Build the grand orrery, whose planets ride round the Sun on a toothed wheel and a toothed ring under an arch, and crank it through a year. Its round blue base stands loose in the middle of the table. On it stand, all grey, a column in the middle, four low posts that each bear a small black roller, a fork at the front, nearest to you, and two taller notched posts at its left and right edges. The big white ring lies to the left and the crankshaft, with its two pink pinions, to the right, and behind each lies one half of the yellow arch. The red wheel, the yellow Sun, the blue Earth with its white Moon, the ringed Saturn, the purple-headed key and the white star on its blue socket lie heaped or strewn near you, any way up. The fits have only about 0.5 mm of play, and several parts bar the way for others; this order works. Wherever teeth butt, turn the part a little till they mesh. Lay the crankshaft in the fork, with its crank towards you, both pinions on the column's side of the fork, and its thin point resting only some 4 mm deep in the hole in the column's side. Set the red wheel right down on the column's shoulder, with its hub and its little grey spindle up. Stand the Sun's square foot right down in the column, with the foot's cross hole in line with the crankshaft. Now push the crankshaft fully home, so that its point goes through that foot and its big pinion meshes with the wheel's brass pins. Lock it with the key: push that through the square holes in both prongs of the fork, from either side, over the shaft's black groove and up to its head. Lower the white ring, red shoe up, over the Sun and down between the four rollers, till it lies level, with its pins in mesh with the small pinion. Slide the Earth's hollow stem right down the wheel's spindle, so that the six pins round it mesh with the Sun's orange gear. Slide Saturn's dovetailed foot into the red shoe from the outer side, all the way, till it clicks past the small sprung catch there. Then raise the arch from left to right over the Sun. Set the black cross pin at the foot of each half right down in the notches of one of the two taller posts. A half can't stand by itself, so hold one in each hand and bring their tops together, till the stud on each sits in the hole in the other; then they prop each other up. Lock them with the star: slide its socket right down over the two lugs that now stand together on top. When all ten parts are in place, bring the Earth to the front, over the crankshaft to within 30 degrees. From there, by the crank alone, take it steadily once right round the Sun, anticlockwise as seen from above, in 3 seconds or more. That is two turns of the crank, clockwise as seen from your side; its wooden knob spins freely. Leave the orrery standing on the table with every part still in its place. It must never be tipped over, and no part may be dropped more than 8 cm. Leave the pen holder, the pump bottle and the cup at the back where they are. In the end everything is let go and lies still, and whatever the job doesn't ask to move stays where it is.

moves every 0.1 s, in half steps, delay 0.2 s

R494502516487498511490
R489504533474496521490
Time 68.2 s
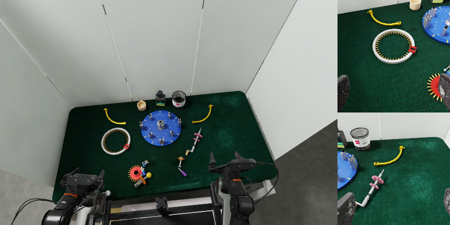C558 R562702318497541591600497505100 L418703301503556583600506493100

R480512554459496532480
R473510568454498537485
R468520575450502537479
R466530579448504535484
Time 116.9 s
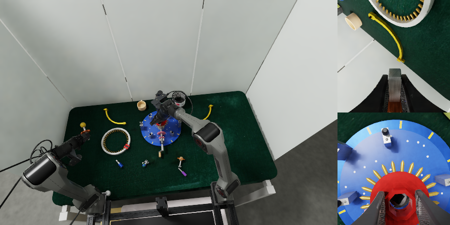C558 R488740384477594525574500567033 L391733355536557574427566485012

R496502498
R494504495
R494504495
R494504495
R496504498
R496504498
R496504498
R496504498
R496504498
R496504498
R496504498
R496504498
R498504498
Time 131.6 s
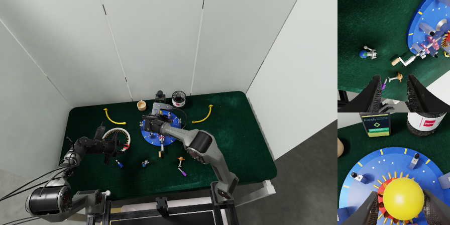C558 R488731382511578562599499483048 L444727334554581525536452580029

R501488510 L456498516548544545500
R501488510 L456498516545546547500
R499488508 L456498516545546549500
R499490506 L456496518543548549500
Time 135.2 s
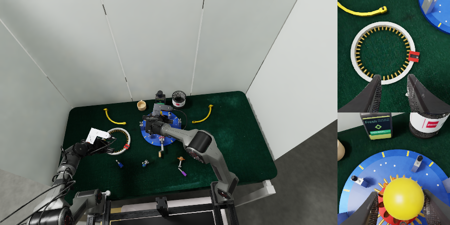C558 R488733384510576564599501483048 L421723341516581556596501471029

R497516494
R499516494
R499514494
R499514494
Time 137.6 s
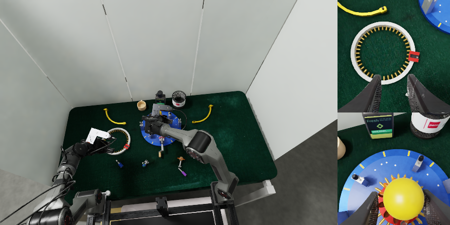C558 R488734383510576564599500485048 L421723341516581556596501471029

R501476506
R501476506
R502478504
R502478504
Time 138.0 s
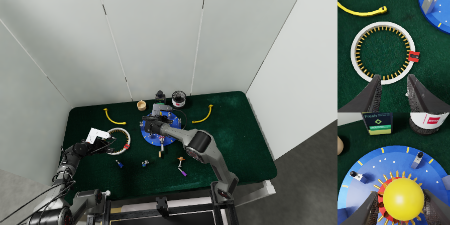C558 R488734383510578562599499484048 L421723341516581556596501471029

R502480504
R502482504
R499486506
R499490506
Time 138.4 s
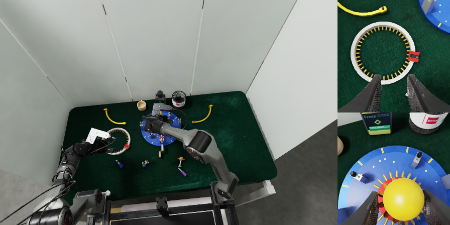C558 R488733383510578562599500484048 L421723341516581556596501471029

R500494504
R500498504
R500498502
hold
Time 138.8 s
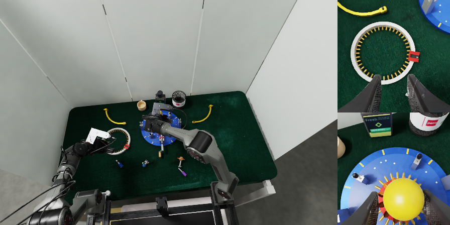C558 R488732383510578562599501484048 L421723341516581556596501471029

R500506500
R502512500
R500516498498500498490
R500520498
R500524498
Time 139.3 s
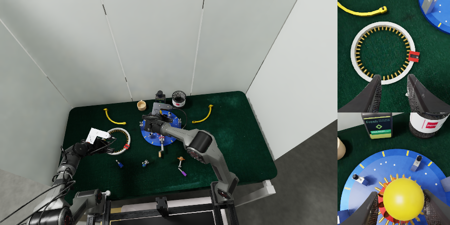C558 R488732384510577563599500484048 L421723341516581556596501471029

R500528498
R500532496
R500530496
R500526496
R500524496
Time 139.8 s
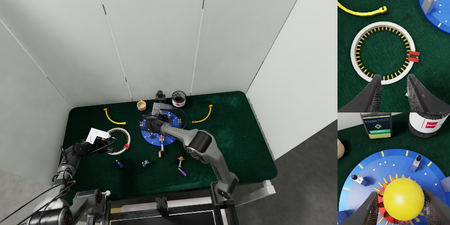C558 R489732384511577563599499484048 L421723341516581556596501471029

R500524496
R500524498
R500524496
R500518498
R500514498
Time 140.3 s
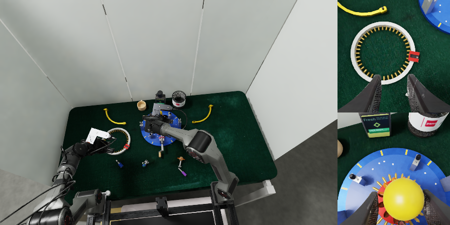C558 R489733383511577563599499484048 L421723341516581556596501471029

R500514496
R500514496
R500512498
R498512498
hold
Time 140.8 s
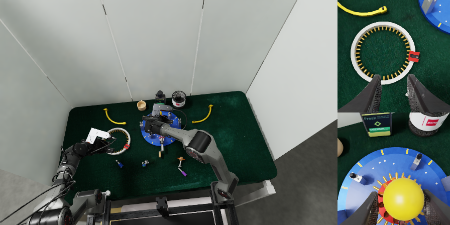C558 R488735383511577563599499484048 L421723341516581556596501471029

R500490500
R500488500
R500488500
R500490500
R500490500
R500490500
R500490500
R502492500
R502494502
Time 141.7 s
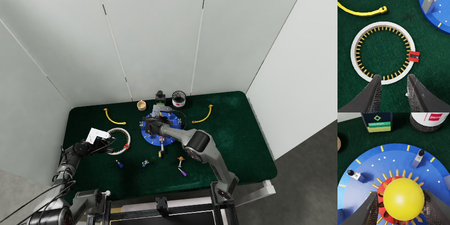C558 R488737383511578562599499485048 L421723341516581556596501471029

R502496502
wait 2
R500508500
R500518500
R500526500
R500536502
R500540502
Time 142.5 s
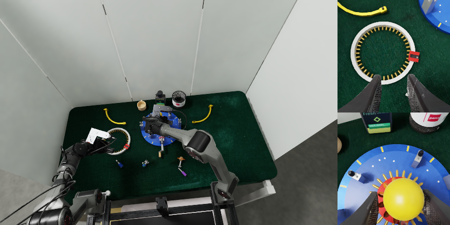C558 R488736383510578562599500484048 L421723341516581556596501471029

R500542500
R498540500
R498538500
R500538500
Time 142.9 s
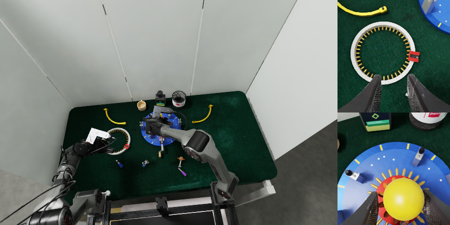C558 R488739383511578562598501483048 L421723341516581556596501471029

R500538500
R500534500
R500528500
R500522500
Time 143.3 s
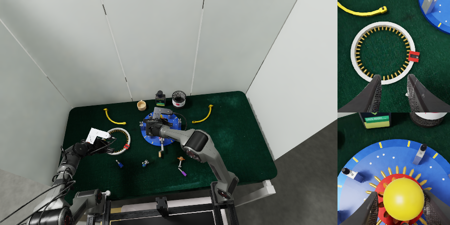C558 R488742383511578562598501483048 L421723341516581556596501471029

R500520500
R498520500
R498516500
R500510500
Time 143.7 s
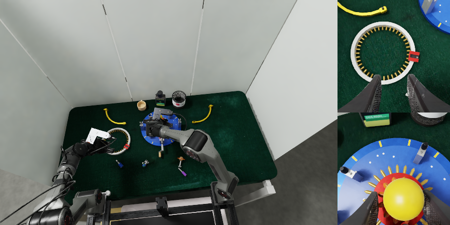C558 R488744383510578562599500483048 L421723341516581556596501471029

hold
hold
hold
R498500498502500500514
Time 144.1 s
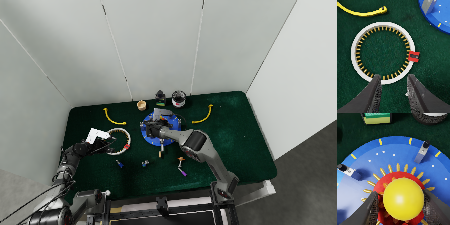C558 R488745383511578562599499484048 L421723341516581556596501471029

R500500500502500500511
R496482483500500500506
R491464467
R491450453
